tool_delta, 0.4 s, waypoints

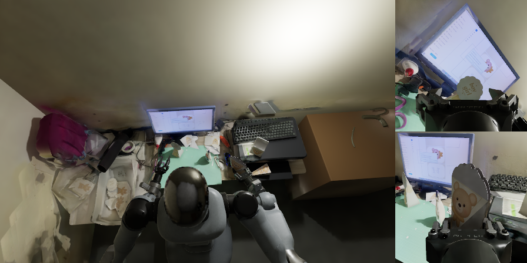R 213 1245 418, -39 43 82, 90 0 43, 52. L -243 1286 496, 28 1 96, 65 -73 -18, 96. Camera 1439, -2 88 47, 100 2 0

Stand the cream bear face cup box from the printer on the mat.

R542362603506485496497 L500500500500500500501
